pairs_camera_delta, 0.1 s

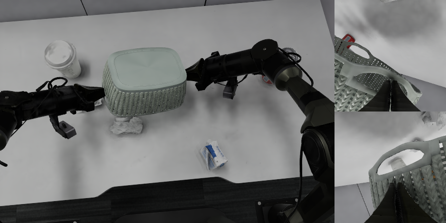R 50 -97 775, -80 11 59, -38 67 -64, 0. L -172 -48 733, 71 -22 67, -70 -33 63, 0. Camera 859, 0 -26 -96

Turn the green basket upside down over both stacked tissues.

R: position x=-33 y=+36 z=-24 rotation rx=-3.4 ry=-2.2 rz=-6.3 | L: position x=+18 y=+41 z=-9 rotation rx=-5.6 ry=+1.8 rz=+1.4
